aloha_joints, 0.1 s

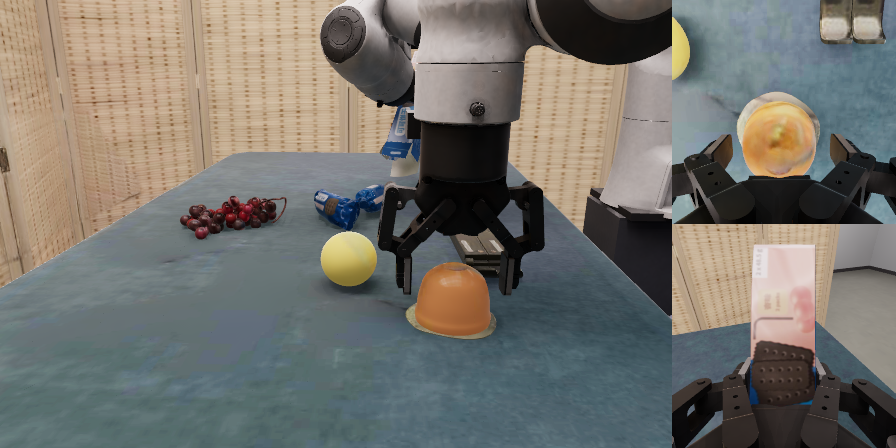R joints 5 18 7 -132 -52 90 112, 381 -368 159, -36 -87 -34, -93 38 0, 47. L joints -7 7 -2 -159 -1 166 34, 373 186 34, 0 -1 -100, -100 -3 0, 85. Camera 447 668 241, 8 -95 -29, -100 -8 -1
[-0.127, 0.118, -0.039, -2.782, -0.014, 2.898, 0.599, 1.00, 0.089, 0.315, 0.121, -2.308, -0.912, 1.579, 1.952, 0.55]

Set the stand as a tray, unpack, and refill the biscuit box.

[-0.138, 0.150, -0.024, -2.777, 0.016, 2.934, 0.580, 1.00, 0.089, 0.315, 0.121, -2.308, -0.912, 1.579, 1.952, 0.36]
